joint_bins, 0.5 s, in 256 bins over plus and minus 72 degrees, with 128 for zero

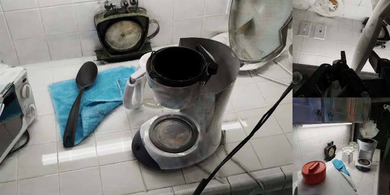R joints 57 -70 -57 -88 -49 100 -29, 414 -478 488, 71 5 -70, -18 98 -10, 44. Camera -215 14 920, 67 -17 -72, -25 -97 0

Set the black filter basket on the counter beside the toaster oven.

122 128 138 122 130 113 125 129
